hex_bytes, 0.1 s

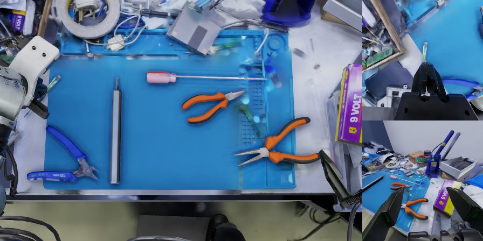R 271 674 94, -40 25 88, 91 3 41, 82. L -238 814 213, 15 97 21, 82 -1 -57, 0. Camera 847, 2 98 19, 100 -2 0

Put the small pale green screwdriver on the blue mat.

8008008008008008000007C47F67F5800800800B4E
